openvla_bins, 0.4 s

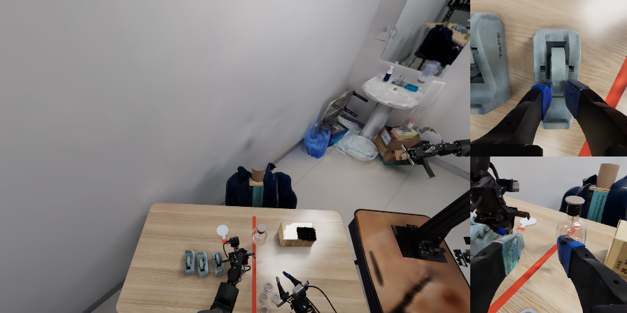R 200 522 989, -51 -62 59, 86 -38 35, 32. L 7 524 1162, -8 43 90, 97 -18 17, 12. Camera 1278, -1 -69 -73

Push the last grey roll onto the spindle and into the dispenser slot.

128 128 128 128 128 128 89 126 125 128 130 127 128 83
